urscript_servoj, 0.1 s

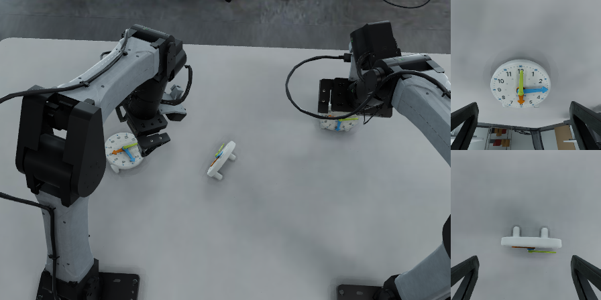R joints 13 104 80 -47 3 14, 401 -216 110, 32 1 -95, -2 -100 -2, 98. L joints -18 125 98 -86 -15 33, 324 239 74, -27 36 -89, -81 -58 1, 98. Camera 20 22 798, 36 2 -93, 5 -100 0
servoj([0.2353, 1.8217, 1.3943, -0.8225, 0.0609, 0.2467]) # right
rq_move(1) # right
servoj([-0.3167, 2.1773, 1.7106, -1.4945, -0.2623, 0.5800]) # left
rq_move(0) # left

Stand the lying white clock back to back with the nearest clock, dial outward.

servoj([0.2221, 1.8304, 1.4059, -0.8257, 0.0572, 0.2451]) # right
rq_move(0) # right
servoj([-0.3229, 2.1869, 1.7261, -1.5038, -0.2772, 0.5880]) # left
